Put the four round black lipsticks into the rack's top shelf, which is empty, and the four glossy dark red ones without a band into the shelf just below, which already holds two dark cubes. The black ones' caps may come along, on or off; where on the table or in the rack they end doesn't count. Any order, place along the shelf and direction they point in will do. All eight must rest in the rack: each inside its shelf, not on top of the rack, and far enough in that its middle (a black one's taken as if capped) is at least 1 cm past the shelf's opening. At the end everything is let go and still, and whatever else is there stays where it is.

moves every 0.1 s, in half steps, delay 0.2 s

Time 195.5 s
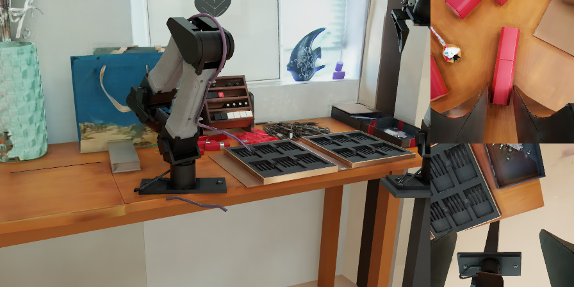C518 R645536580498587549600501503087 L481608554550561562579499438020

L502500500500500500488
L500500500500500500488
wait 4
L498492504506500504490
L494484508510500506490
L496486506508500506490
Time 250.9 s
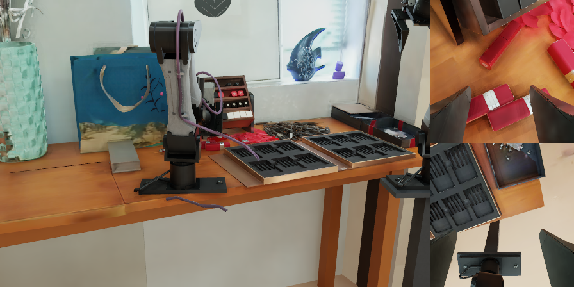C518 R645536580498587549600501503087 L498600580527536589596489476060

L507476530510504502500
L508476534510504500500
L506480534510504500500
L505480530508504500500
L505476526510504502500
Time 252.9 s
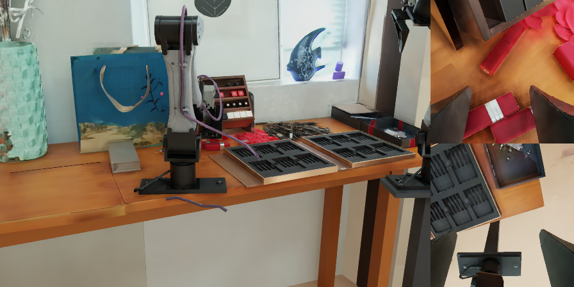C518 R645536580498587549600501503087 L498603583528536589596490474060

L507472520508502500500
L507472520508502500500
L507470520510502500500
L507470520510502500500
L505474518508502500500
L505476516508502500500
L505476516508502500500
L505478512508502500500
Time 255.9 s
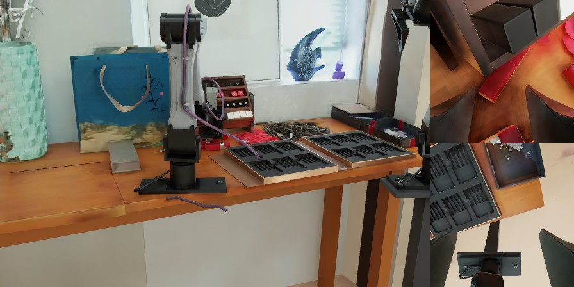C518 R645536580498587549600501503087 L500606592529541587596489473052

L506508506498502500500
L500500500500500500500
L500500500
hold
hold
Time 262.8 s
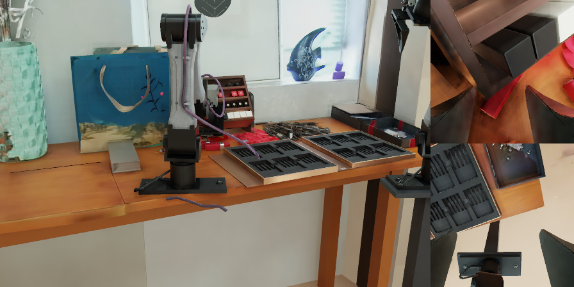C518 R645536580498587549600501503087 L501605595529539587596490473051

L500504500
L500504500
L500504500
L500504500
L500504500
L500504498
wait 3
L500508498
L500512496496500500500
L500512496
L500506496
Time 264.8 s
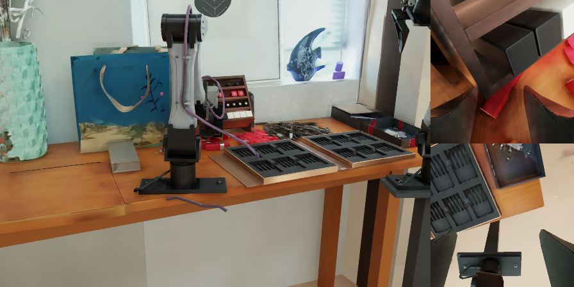C518 R645536580498587549600501503087 L501606595529540587596490473046

L500504498498500500494
L500504498498500500494
L500502498498500500494
L500502498500500500494
L500500500500500500494
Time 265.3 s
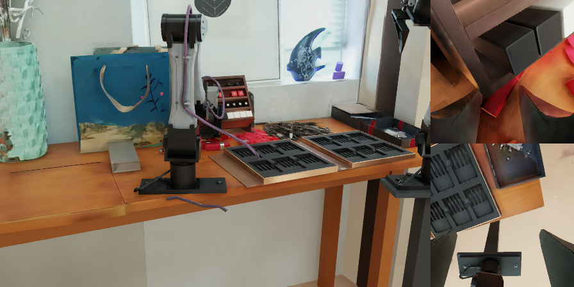C518 R645536580498587549600501503087 L501606595529541587596490473035

L500500500500500500494
L500500500500500500494
L500500500500500500494
L500500500500500500494
L500500500500500500494
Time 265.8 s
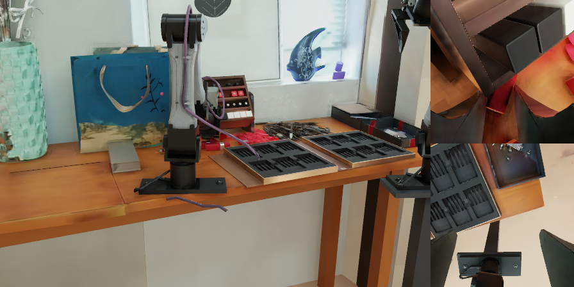C518 R645536580498587549600501503087 L501607595529541587596489473025

L500500500500500500494
L500500500500500500494
L500500500500500500494
L500500500500500500495
L500500500500500500495
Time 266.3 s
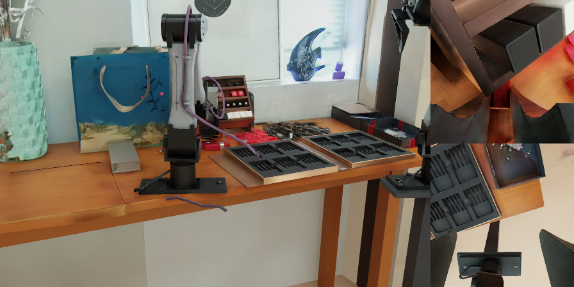C518 R645536580498587549600501503087 L501607595529541587596489473019

L500498500500500500507
hold
hold
hold
L500494502502500500505
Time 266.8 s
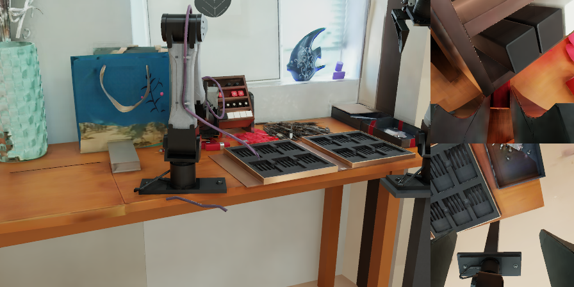C518 R645536580498587549600501503087 L501607595529541587596489473019

L500486504504500500500
L500482504506500500500
L500476506508500500500
L500478506508500500500
L500480504508500500500
L502486500502498502500
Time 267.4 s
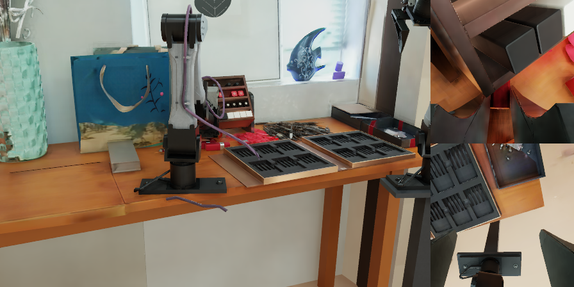C518 R645536580498587549600501503087 L501606595529540587596490473019

L502490494498498502500
L502492492496496504500
L500490498
L502486498500496504500
L502482496498498504500
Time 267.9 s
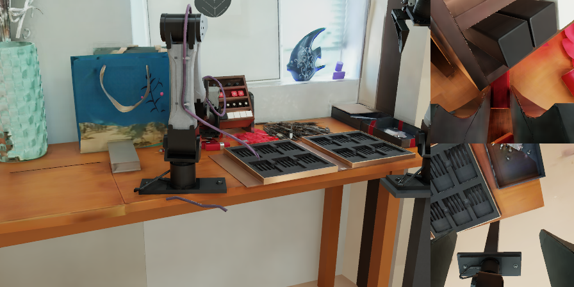C518 R645536580498587549600501503087 L501607593529544585596489473019

L502482496498498502500
L502478498498496500500
L506476498498494498500
L506476498498494496500
L506472500500494498500
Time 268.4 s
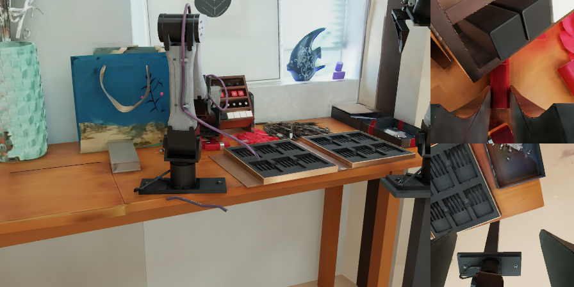C518 R645536580498587549600501503087 L502606590528550582596490474018

L504470500498496498500
L506468500500496500500
L506466502500496500500
L506466502500496500500
L504464504500496500500
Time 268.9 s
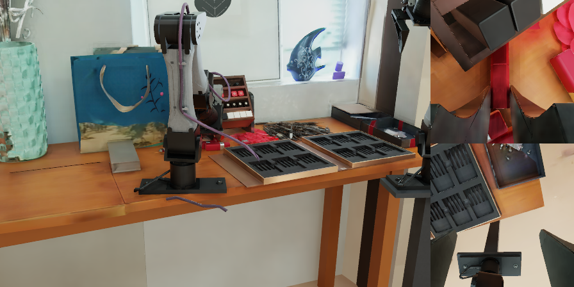C518 R645536580498587549600501503087 L503605587527556578596489475018

L504466506
L504468506504496500500
L504468502502496500500
L504466502502496500500
L504466506504496500500
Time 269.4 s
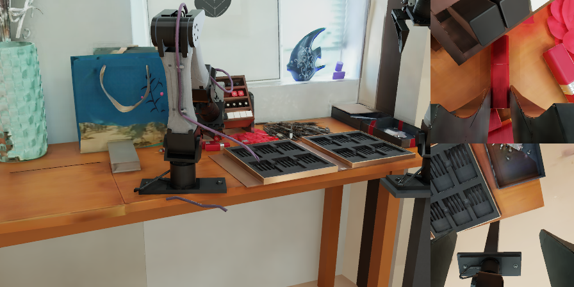C518 R645536580498587549600501503087 L504603585526561575596489476018

L506466506504496500500
L506468502
L506466502506496500500
L504464502506496500500
L502468506506496500500
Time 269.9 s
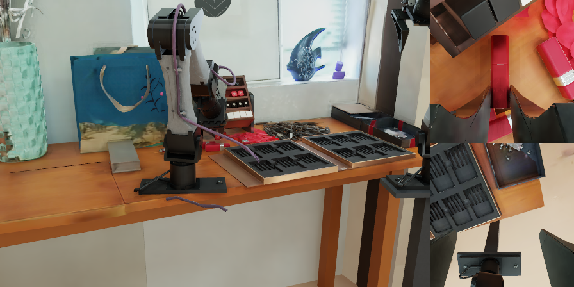C518 R645536580498587549600501503087 L505601583525563573597489476018

L502468506506496498500
L504470502506496498500
L506468500506496498500
L506466500506496500500
L504470504506496500500
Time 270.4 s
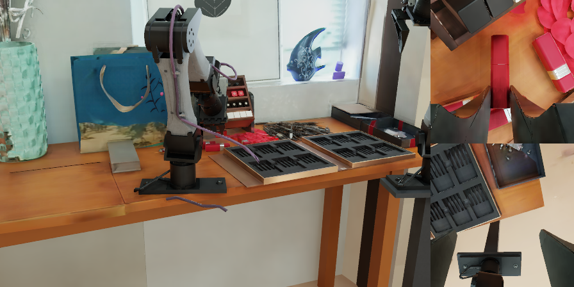C518 R645536580498587549600501503087 L505599581525564572597490476018

L503474516508500498500
L503480522510502498500
L503482520510502498500
L503486516508502500500
L503488512
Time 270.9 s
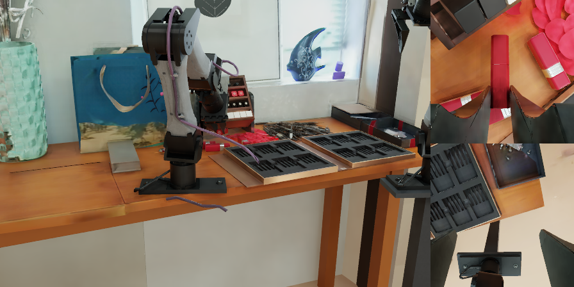C518 R645536580498587549600501503087 L506597581525563573597490476018

L503490512
L503488512
L503488512
L503488512
L503488512
L503488512
L503488512
L503488512
L502490510
L502492506
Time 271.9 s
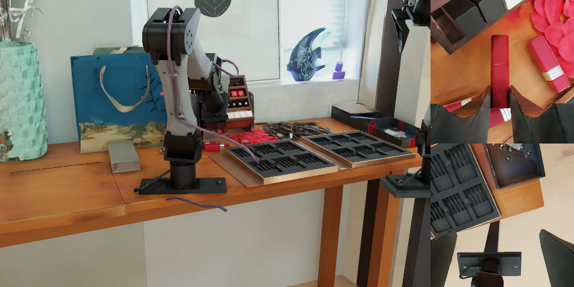C518 R645536580498587549600501503087 L506596582525563574596491475018

L500494504
L500496502
L500496502
L500496502
L500496502
L500496502
L500496502
L500496502
L500496502
L500496502
L500496502
hold
L501502472494496500490
L503508442488492503490
L499506448490492500490
L510470467494482500490
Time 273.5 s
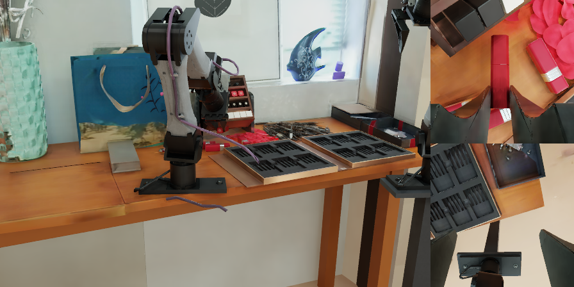C518 R645536580498587549600501503087 L507595579526564573596490475018

L517444477488474503490
L526424493484464505490
L523414513486454507490
L513434517480448509490
L507446518476446509490
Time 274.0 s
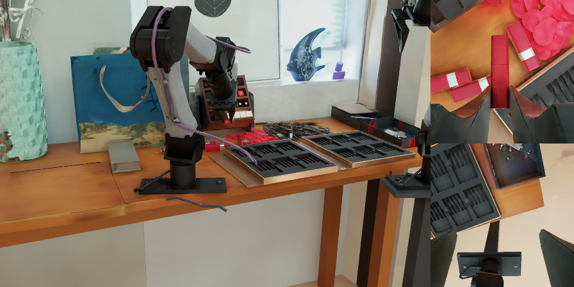C518 R645536580498587549600501503087 L513583575517572567598491484018

L498442536480444509490
L494438550482442507490
L493444560482446507490
L493450566482448507490
L489456571482452509490
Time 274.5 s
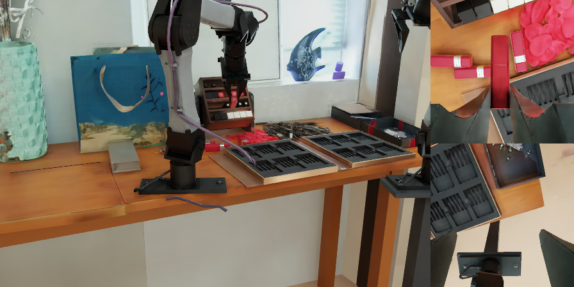C518 R645536580498587549600501503087 L515570581494585552599498514018

L489462571482454509490
L493482562492468504490
L499500552502482500490
L496508532502492500490
L497510524
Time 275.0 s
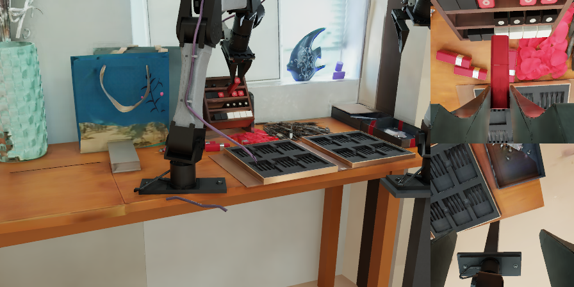C518 R645536580498587549600501503087 L516562594483590541594502534018

L501512522
L501514518498498500490
L499516516
L497516516
L495518516498500502490
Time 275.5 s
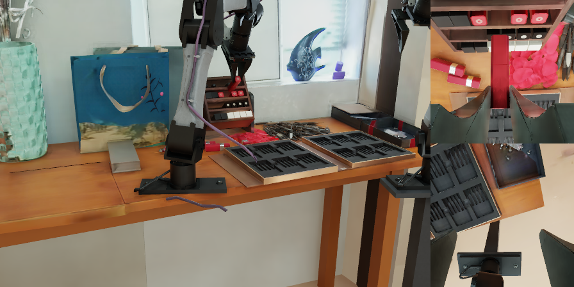C518 R645536580498587549600501503087 L516562599484589542593499536018

L497518512
L494516504
L496516500496500506490
L496516500496500506490
L494516500496498506490
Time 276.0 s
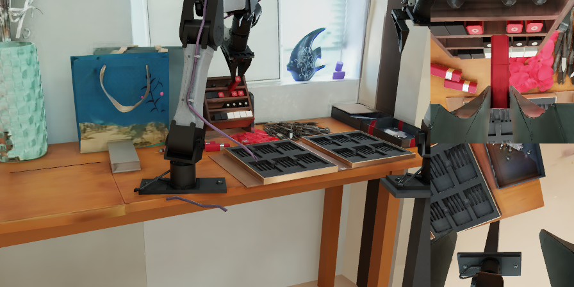C518 R645536580498587549600501503087 L517562601486589543593498536018

L494516500496498506490
L494516500496498504490
L496516500496498504490
L494516500496498506490
L494516500496498506490
L494516500496498506490
L494516500496498506490
L494516500496498506490
L494514500496498504490
L494508498
L494504498
L494504498
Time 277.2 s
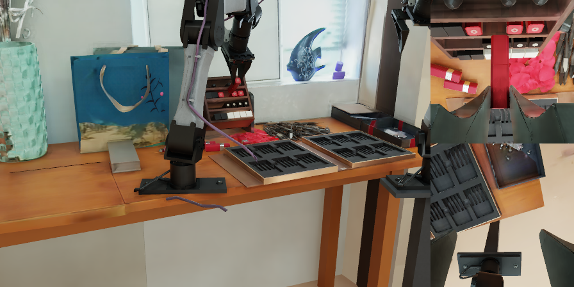C518 R645536580498587549600501503087 L517564601485589542593499536018

L494504498
L494504498
L494504498
L494504498
L494504498
L494504498
L494504498
L494504498
L496504498
L496504496
L498504496
L498504496
L494506500498500502508
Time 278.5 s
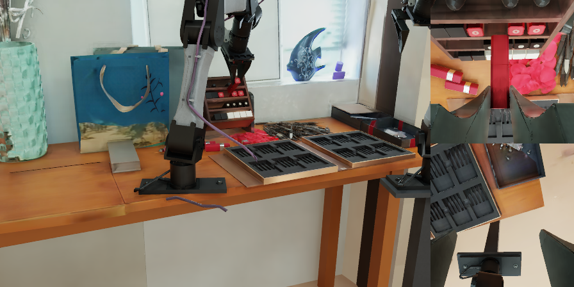C518 R645536580498587549600501503087 L516564602484589542593499536018

L492510502
L490512504
L490514506
L492516508
L492520508
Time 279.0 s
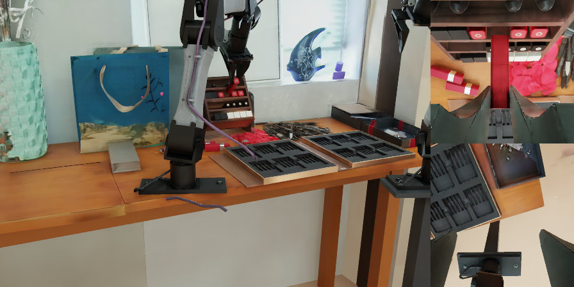C518 R645536580498587549600501503087 L515564603484589543593499537018

L494520506
L496520506
L496520506
L498520506
L496520506
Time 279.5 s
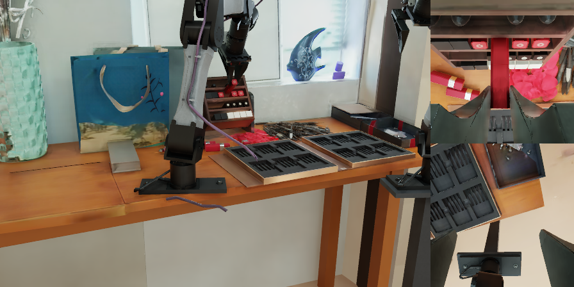C518 R645536580498587549600501503087 L514566605483589543593499538018

L496520508
L498518506
L498518506
L498518508
L498518506
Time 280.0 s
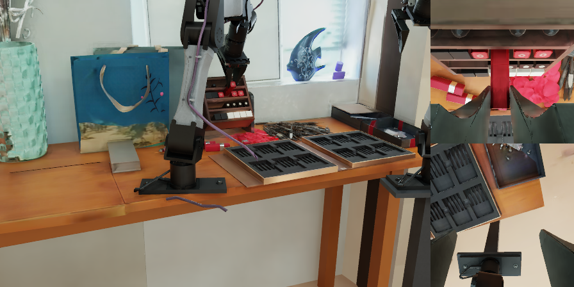C518 R645536580498587549600501503087 L513568607482589543593500538018

L498520506
L500520508
L500518506
L500520506
L500518508
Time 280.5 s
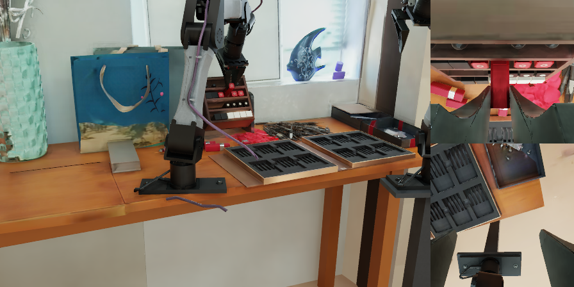C518 R645536580498587549600501503087 L512570609482589542592501538018

L502516506
L502520506
L502518508
L502516508
L504514504
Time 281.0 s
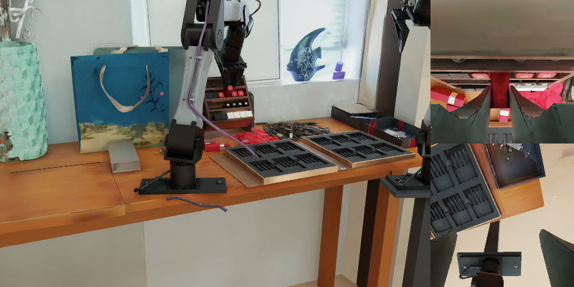C518 R645536580498587549600501503087 L511572611481589543592501538018

L506508502
L508506500498502496514
L508506498498502496511
L508504500498502496506
L508504498
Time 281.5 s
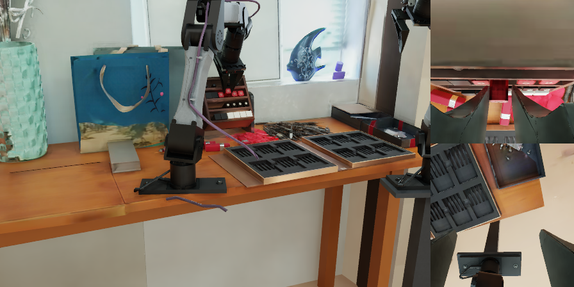C518 R645536580498587549600501503087 L510573612481589542592502538030

L508504500
L508504500
L508504500
L508502498
L508502498
L508502500
L508502500
L508502500
L508502500
L508502500
L508502500
L508500498
L506500500
L508500500
L508500500
L508500500
L508500500
L508500500
L506500500
L506500500
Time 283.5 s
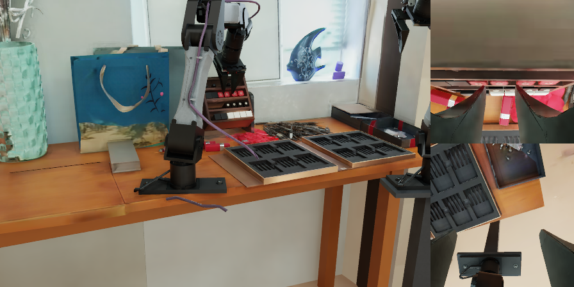C518 R645536580498587549600501503087 L510573612482589541593502538029

L506500500
L504500500
L504500500
L504500500
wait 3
L507488488
L513476477
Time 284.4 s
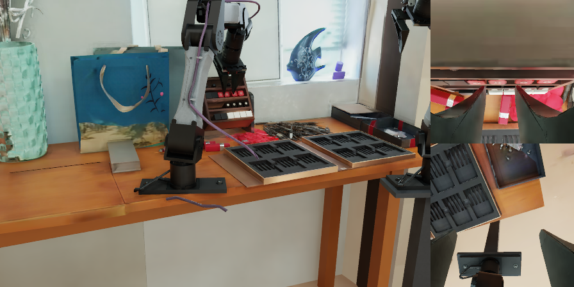C518 R645536580498587549600501503087 L511574612483589541593501537029

L516454457510504502500
L517432445520506503500
L511416435534510506500
L497414440545510510500
L483426439545510514500
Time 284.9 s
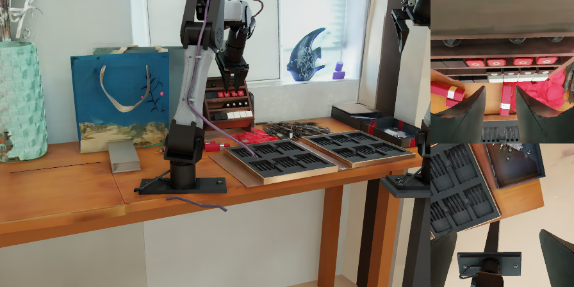C518 R645536580498587549600501503087 L514568606485587547594499533029

L477440437543510520500
L477446437541510522500
L475446439541510522500
L473444441541510522500
L471446441541510522500
